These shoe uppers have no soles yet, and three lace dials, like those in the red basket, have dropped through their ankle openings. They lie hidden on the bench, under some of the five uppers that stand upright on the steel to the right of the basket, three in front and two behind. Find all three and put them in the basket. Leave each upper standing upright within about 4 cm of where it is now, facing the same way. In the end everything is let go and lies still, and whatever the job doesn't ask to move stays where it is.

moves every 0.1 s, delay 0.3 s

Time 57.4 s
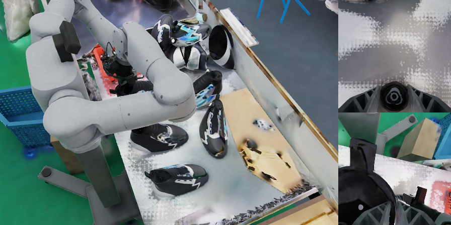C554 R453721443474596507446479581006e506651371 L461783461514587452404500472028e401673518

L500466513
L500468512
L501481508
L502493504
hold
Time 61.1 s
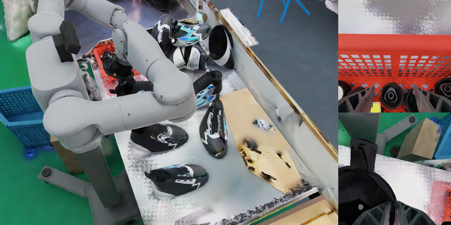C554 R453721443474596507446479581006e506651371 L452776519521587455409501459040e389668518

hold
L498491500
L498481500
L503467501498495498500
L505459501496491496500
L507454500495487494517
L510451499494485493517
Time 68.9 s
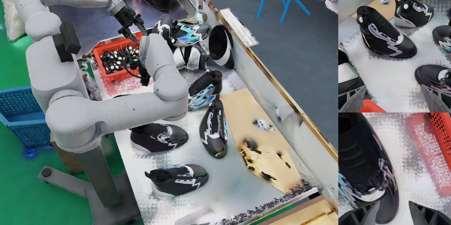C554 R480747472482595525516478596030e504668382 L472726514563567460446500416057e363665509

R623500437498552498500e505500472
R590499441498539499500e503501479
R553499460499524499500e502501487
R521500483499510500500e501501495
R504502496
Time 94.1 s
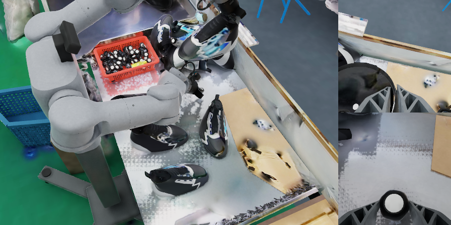C554 R541774481556572541559500419029e497683390 L567679483547587517555486417006e461640477

hold
R491499507500497500490e499500502
R468494526500489501490e496500507
R435488550501477502490e492500513
R401480568503467502490e489500519
R377472571503461501490e485500522
R360463565503458500490e483500524
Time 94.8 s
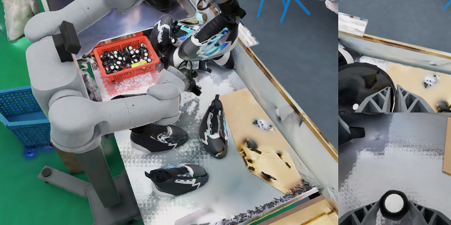C554 R531771490548572549571501430029e496683392 L567679483547587517555486417006e461640477

R354456553504457499490e482499524
R358453537505459498490e481499523
R373453522505464496490e482499521
R394457511505470496490e483499518
R419466504504477496490e486499514
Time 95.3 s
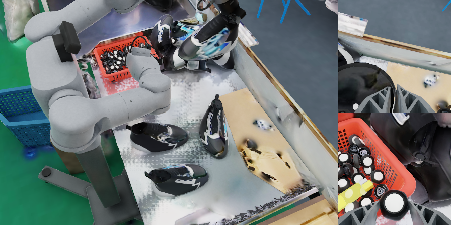C554 R473755518509569572599500487029e490683401 L567679483547587517555486417006e461640477

R452479501503486498490e491500509
R478491500502494500490e496500504
R494498500
R498500500
hold
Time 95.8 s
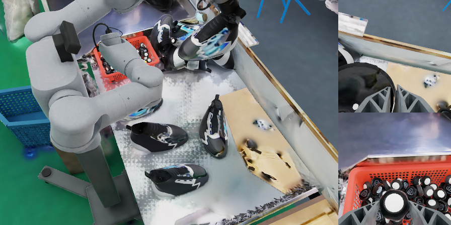C554 R434739522483565574596494527029e484682408 L567679483547587517555486417006e461640477

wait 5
R499506501
R500512501
R500516501
R500516501
R499516501
R499516501e494515499
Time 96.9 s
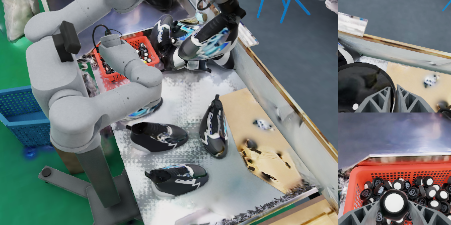C554 R433741522483564575596493528029e483683408 L567679483547587517555486417006e461640477

R500513501e494515498
R499514500
R501515500
R500516500499501500490
R500516501
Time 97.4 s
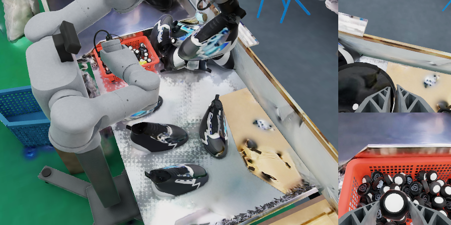C554 R433748523483564575596493528029e481688408 L567679483547587517555486417006e461640477

R499515502
R500516501e492514498
R499513500e493514497
R499514500
R501515501
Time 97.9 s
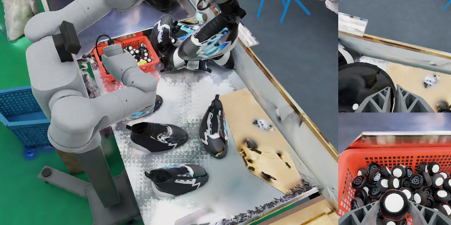C554 R434756524484565575596492527029e478691409 L567679483547587517555486417006e461640477

R501516501
R499516500
R500516500
R499516501e490513498
R499513501e490513498
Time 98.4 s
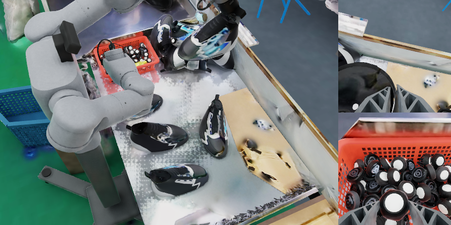C554 R434763524484565575596493527029e474696408 L567679483547587517555486417006e461640477

R498513500
R499513500
R499508499500500500517
R499503499500500500517
R499501500500500500514
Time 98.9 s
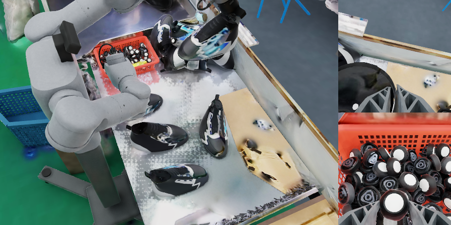C554 R434770525484565575596493527029e471700408 L567679483547587517555486417006e461640477

hold
hold
hold
hold
R500494498500500500539
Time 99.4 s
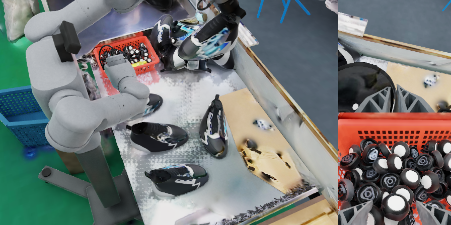C554 R434771525484565575596493527044e470700408 L567679483547587517555486417006e461640477

R501488497500500500539
R503485497500500500526
R506486497500501500506e508502493
R505485497e507504492
R504488497
R503489497
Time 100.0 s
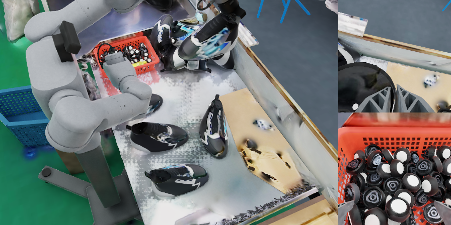C554 R434765524484565575596492528082e473700407 L567679483547587517555486417006e461640477

R504487496
R504485496
R504485497
R505485497
R504487497
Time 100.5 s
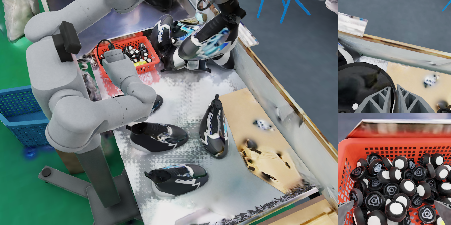C554 R434760522483564575596493527082e476700405 L567679483547587517555486417006e461640477

R504494498
R503499499e500504497
R503500500
hold
R502501499
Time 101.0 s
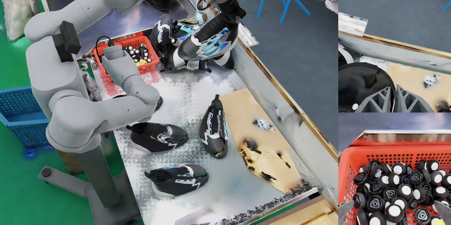C554 R435754521484564575596492527082e478699403 L567679483547587517555486417006e461640477

R502501499
R502501499
R502501499
R502500499
R501500500
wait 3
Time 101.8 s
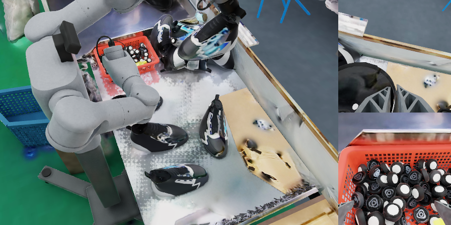C554 R435754521484565575596493527082e478699403 L567679483547587517555486417006e461642477

L501509500500499500495e500503503
L505535501499498500495e501512506
L506571502499497501495e503525510
L503603505500497502495e503535513
L496621502e502541513
L486626501502500502495e499543512
L477618498502502502495e497540511
L474596496501504503495e496532508
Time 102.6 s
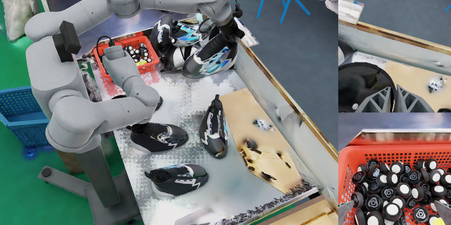C554 R435754521484565575596493527082e478699403 L570708483548586517558484420006e461650480

L479561497500503502495e497520505
L490526500e498508503
L497506501
hold
hold
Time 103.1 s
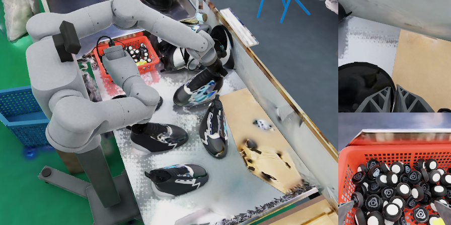C554 R435754521484565575596493527082e478699403 L562753482547587516555486418006e461666484

hold
L500508502
L499516502
L498517501
L499513500
L500506500501500500526
L499503500501500501526
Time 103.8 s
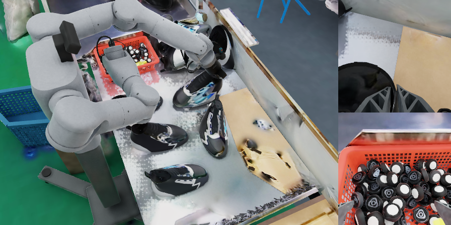C554 R435754521484565575596493527082e478699403 L562757482547587516555486418006e461668484

L500501499500501501519
hold
hold
hold
hold
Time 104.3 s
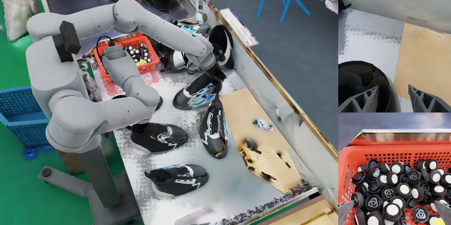C554 R435754521484565575596493527082e478699403 L562758483547587517555486417030e461669483

L493486498
L487470496
L487463496
L488466494
L486470494500500499540
L487470494500500499540
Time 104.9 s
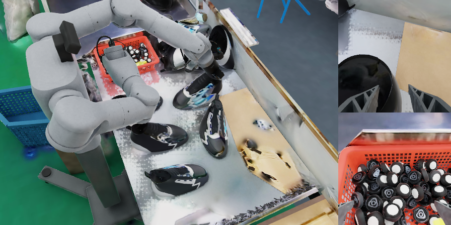C554 R435754521484565575596493527082e478699403 L558752482546587517555487417030e459664487

L492481496500500499539
L499491498500500499520e496500505
L500498500500500500508
hold
hold
